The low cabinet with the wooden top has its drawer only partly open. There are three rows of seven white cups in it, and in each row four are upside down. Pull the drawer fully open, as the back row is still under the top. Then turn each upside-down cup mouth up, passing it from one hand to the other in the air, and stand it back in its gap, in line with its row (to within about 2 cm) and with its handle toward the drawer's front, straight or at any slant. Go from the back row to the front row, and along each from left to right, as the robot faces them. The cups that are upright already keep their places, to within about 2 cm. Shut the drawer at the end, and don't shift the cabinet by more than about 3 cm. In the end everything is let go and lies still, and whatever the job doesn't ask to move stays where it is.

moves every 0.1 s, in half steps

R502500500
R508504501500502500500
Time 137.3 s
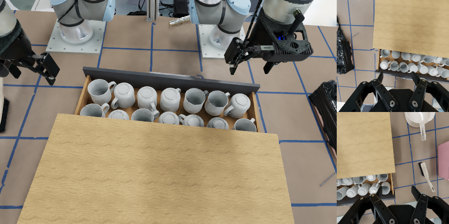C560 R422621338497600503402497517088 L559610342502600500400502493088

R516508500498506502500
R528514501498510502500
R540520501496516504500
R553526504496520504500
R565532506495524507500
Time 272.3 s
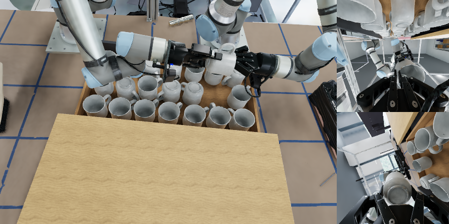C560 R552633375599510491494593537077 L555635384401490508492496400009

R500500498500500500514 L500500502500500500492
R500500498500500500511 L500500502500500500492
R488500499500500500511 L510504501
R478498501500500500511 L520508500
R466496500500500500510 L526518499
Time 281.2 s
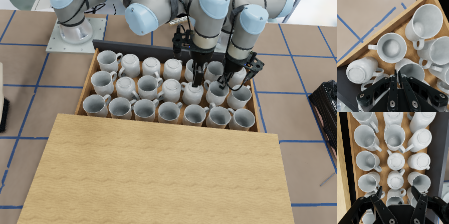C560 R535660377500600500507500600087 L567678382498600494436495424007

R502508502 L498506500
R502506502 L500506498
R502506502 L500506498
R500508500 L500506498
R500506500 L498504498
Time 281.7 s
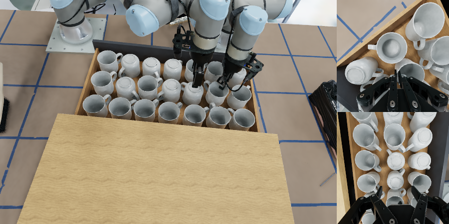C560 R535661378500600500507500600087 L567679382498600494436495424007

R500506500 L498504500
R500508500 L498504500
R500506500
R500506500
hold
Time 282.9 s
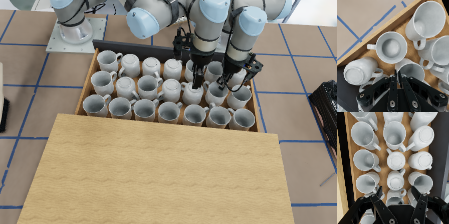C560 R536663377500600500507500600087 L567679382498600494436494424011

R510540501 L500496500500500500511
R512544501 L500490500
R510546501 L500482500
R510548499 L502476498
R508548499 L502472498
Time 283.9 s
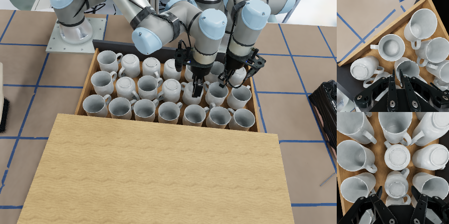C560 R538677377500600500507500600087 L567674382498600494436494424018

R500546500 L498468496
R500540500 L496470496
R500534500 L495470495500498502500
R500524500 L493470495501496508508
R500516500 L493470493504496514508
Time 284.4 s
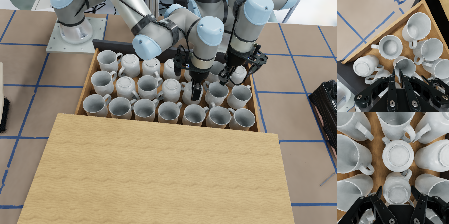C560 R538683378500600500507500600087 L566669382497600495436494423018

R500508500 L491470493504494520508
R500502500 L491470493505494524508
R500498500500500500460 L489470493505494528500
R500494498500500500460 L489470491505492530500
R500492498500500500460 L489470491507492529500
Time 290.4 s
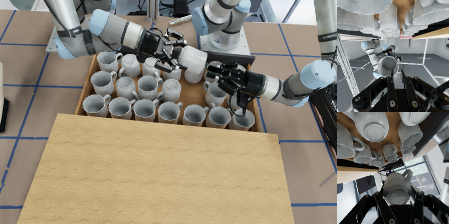C560 R529636379595525481526470592074 L541637368403488519481496402026

R496490500503502471490 L496496496
R498488500503502473490 L496496496
R498488500501502478490 L496496496
R498490500500500484490 L496496496
R498492498501500490490 L498498496
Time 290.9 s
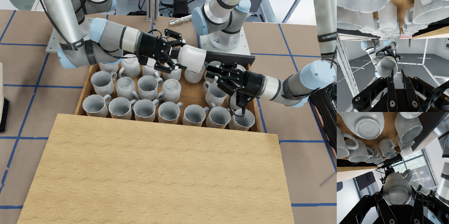C560 R529635379597514480523466591074 L541637368403488519481497402026

R498494498
R500494498
R500496498
R500496498
hold
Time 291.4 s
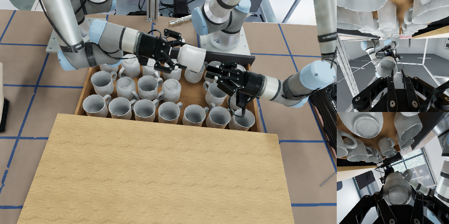C560 R528634379597511480522465591074 L540636368403488519481496402026

hold
hold
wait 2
L488498501502502498500
L478498503502506498500
L466496504
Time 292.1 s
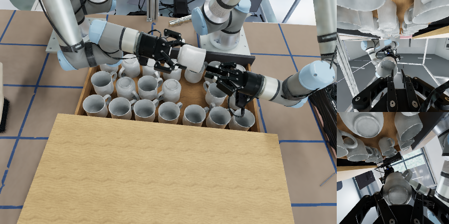C560 R528634379597512480522465591074 L539636368403488520480497402026

L461496507
L457494507
L455494509
L455494509
L455494511
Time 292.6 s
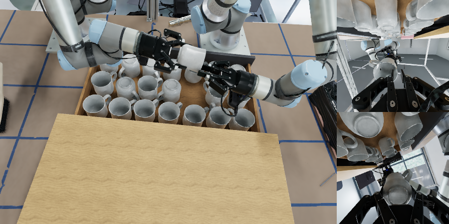C560 R528634379597512480522465591074 L533636368403489522478497402026

L463496510
L469496508
L479496507
L486498504
L492498503498500500474
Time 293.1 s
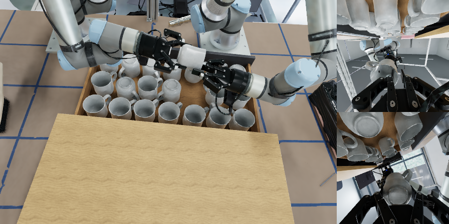C560 R528634379597512480522466591074 L529635369403489522478497402026

L496498502498500500474
L496498502500500500474
hold
L498500500500498500487
L498500498500498500491
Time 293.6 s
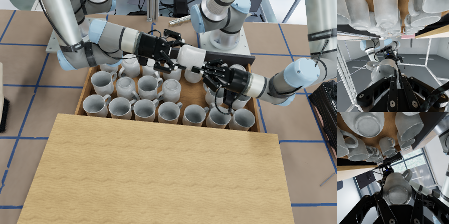C560 R528634378597512480523466591074 L529635370403489522478497402009

R500500504500498500514 L500500498500498500491
R500500504500498500514 L500500498500498500491
R491500505500498500514 L510504497
R479498509500498500514 L520508496
R467498510500500502512 L523520493500500496491
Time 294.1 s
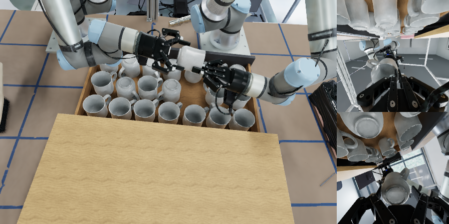C560 R528634379597511481522465591088 L529635369403489521479497402008

R459496507 L524528497499502492492
R461496507 L520532498499502490492
R461496507498500514500 L518534498497500476492
R462498506497498525500 L514536498496500462492
R464498506494498539500 L512534499494500450492
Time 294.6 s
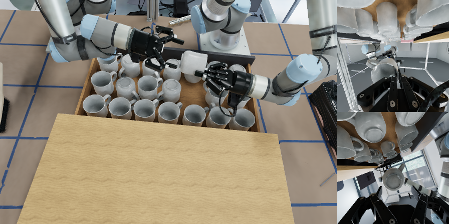C560 R522634380597516480524467591087 L532640369402498522478497402008

R466502506494496551500 L512534499495500440492
R468504506493494559500 L510532499494498434492
R469506508494492565500 L510530497494498432492
R469508512494490567500 L510528497492496430492
R471506511494488569500 L510526497492496430492
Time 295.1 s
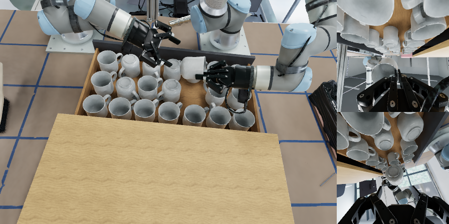C560 R518634380590540481530477593087 L533645369406527522478501403008

R471506511494486569500 L510524497492496430492
R473504511496486569500 L510522497492494430492
R473504509496484569500 L510522497490494431492
R475502507498484569500 L510520497490494431492
R477502507498482569500 L510518497490494431492
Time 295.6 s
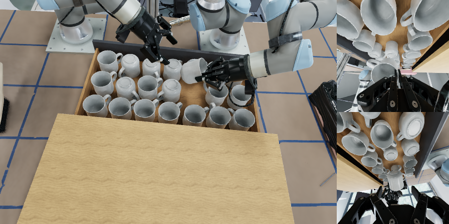C560 R514635381568572486529491595087 L534649369424563518481505402008

R476502505500482568500 L509516495490492431492
R478502505500480568500 L509514495488492431492
R480502504502480568500 L509514495488492431492
R480502504504480568500 L509512495488492433492
R482502504504478568500 L509512495488492433492
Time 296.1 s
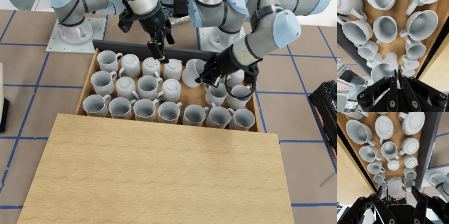C560 R511636382543590491522499598087 L535651369448585513485505401008

R482502502506478566500 L509510495486492433492
R482502502508478566500 L509508495486492431492
R484500502507480560500 L509506495484492433492
R486500502508482553500 L509504495484492435492
R488500501507486539500 L507502493488492451492
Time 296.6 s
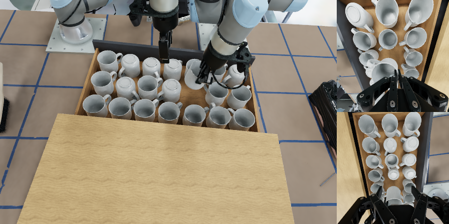C560 R509636382510600498511501599087 L537653369483599505491503400008

R490500501505490528500 L505504493489494461492
R490500499502494516500 L505504493493496471492
R492502499501496510500 L504504496493496479492
R492502499 L504504496496498486492
R492502499 L504504496497498492492
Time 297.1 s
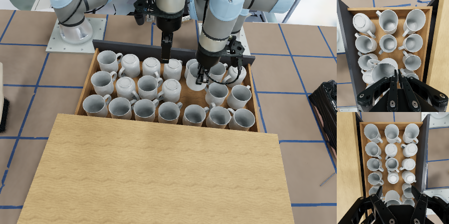C560 R507636382501600500507500600087 L537654368498600501493501400008

R494502501 L504504496
R494502501 L504504498
R492502501 L504506498
R492502501 L504508500
R492502501 L504508500
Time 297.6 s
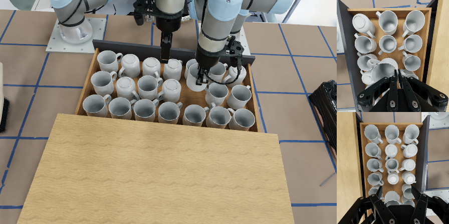C560 R507636382500600500507500600087 L537654368499600500493500400008

R490500499 L504508500
R492500499 L504506498
R494500499 L504504498
R496500498 L502502498
hold
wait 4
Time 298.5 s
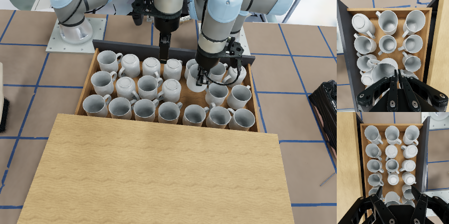C560 R506636382500600500507500600087 L538655368500600500494500400008

hold
R502512500 L500512502506494497492
R504522500 L502524504514488496492
R508534499 L502534504514490496492
R510542497 L500540504510492497492
R510548497 L500544502506496499492
R512548497 L498544502
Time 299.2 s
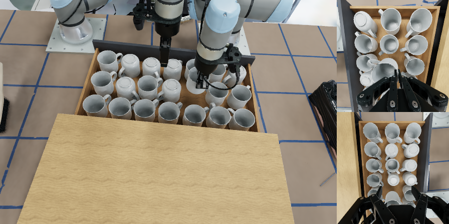C560 R506641382500600500507500600087 L538660368501600505498505400008

R510548497 L498544504
R510546497 L498542502
R510542497 L498540502
R510540497 L498538502
R510536497 L498536502
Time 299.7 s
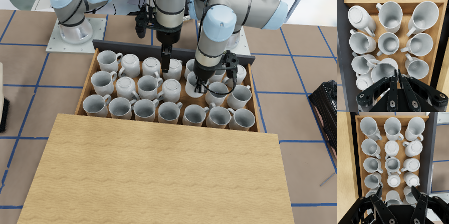C560 R508647381500600500507500600087 L538666368501600506498506400008

R508534499 L498532502
R508532499 L498530502
R508530499 L498528502
R506528499 L498526502
R506526499 L500524502
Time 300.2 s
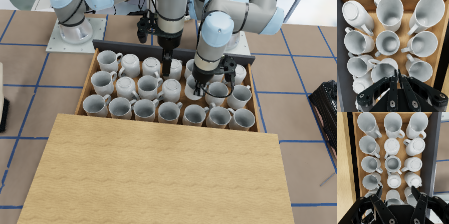C560 R508651381500600500507500600087 L538670368501600506498506400008

R506524499 L500522502
R506524499 L500520502
R506522499 L500518502
R506520499 L498518502
R504520500 L498516502
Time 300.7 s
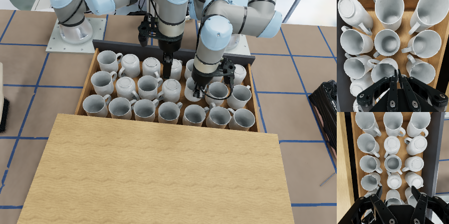C560 R509654381500600500507500600087 L538673368501600506498506400008

R504518500 L498516502
R504516500 L498514502
R504516500 L498514502
R504514500 L498512502
R504514500 L498512502
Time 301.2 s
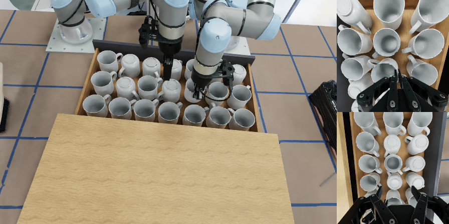C560 R509656380500600500507500600087 L538675368501600506498506400008

R504514500 L498510502
R504512500 L498510502
R504512500 L498510502
R502512500 L498510502
R502510500 L498508502
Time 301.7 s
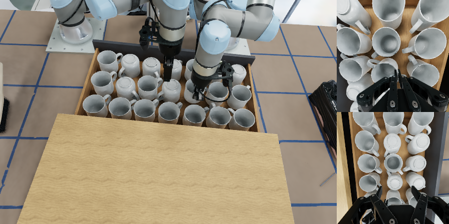C560 R510657380500600500507500600087 L538677368501600506498506400008

R502510500 L498508502
R502510500 L498508502
R502510500 L498508502
R502510500 L498508502
R502510500 L498508502
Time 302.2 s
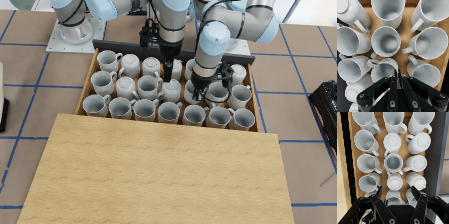C560 R510658380500600500507500600087 L538678368501600506498506400008

R502510500 L498506502
R502510500 L498508502
R504510500 L498508502
R502508500 L498508502
R504510500 L498506502
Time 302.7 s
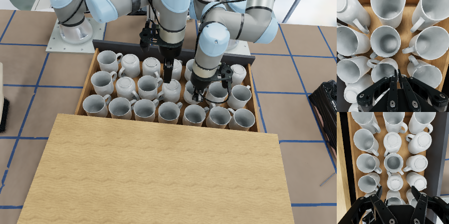C560 R510659380500600500507500600087 L538678368501600506498506400008

R502510500 L498506502
R502508502 L498506502
R502508502 L498504502
R502506502 L498504502
R502504502 L500502502
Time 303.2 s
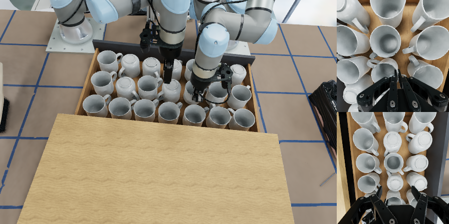C560 R510660380500600500507500600087 L538679368501600506498506400008

R502504500
hold
hold
hold
hold
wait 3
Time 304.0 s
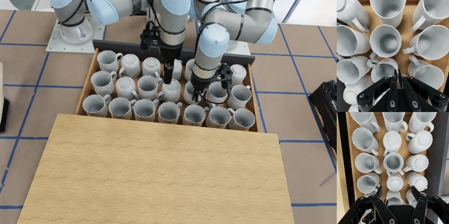C560 R510661380500600500507500600087 L538679368501600506498506400008

L500498500500500500514
L500498500500500500510
L500496500500500500510
L500496500500500500510
L500484500
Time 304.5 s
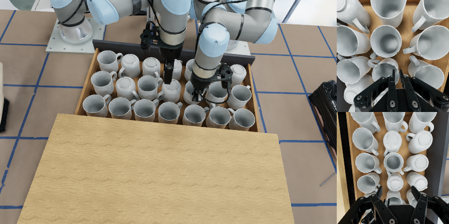C560 R510660380500600500507500600087 L538679369501600506498506400018

L500472498
L498472498
R500502500 L500470498
R502504502 L500468498
R506514501 L500466500
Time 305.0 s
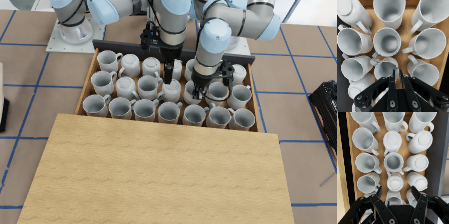C560 R510660380500600500507500600087 L538676369501600506498506400018

R512526499 L500464500
R516536500 L502464502
R518544500 L504464502
R518546500 L506466503500502504509
R518548500 L508466503503506508509
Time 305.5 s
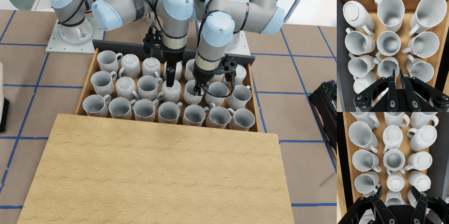C560 R513664380500600500507500600087 L539670369501600506498506400018

R516550500 L511466505506510513509
R516550500 L511466507506514519509
R512552501 L513466507507518523500
R510552501 L513468509507520525500
R506554501 L513468509507520527500
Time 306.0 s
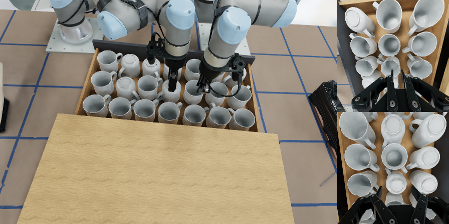C560 R515672379500600500507500600087 L541665370491599510490509401027

R502554502 L513468509505520528500
R500554502 L515468508505520528500
R500554502 L515468508505520528500
R500552502 L517470508505520528500
R500546502 L517470510503520530500
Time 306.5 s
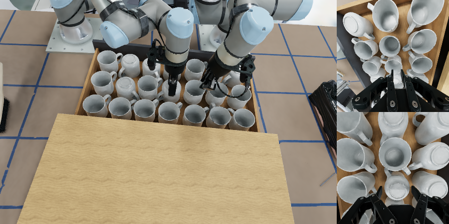C560 R515679379500600500507500600087 L543660372478596515478510403027

R498542502 L517470510503520530500
R498532502 L517470510501520530500
R498524502 L517470510501520530500
R498516502 L517470510501520530500
R498508502 L515468510501520530500
